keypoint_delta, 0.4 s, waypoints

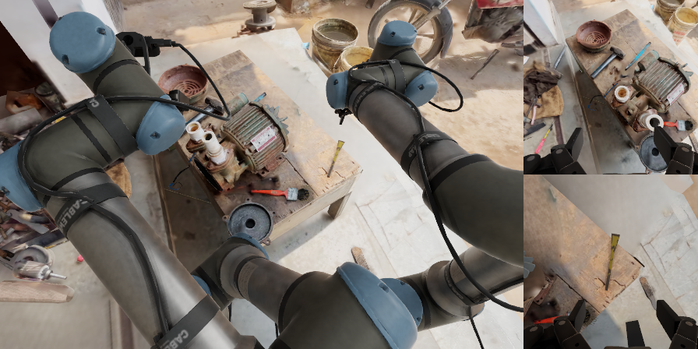R 283 719 626, -4 100 3, 97 4 -23, 87. L -231 513 490, 1 88 47, 100 -1 1, 88. Camera 933, -1 85 53, 100 1 0

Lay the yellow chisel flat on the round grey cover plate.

R491660558491498459481491428
